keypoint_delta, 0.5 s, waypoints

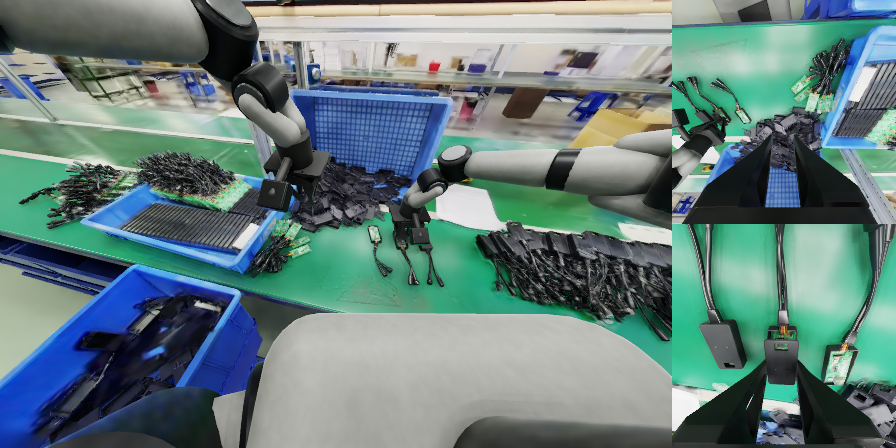R 210 445 394, 2 100 3, -100 2 -1, 34. L -62 244 319, 5 99 15, -97 0 26, 26. Base. Camera 482, 0 72 70, 100 0 0

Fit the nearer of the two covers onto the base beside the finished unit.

R498508498467501500533499500 L500501500495499501504500499 B500500500
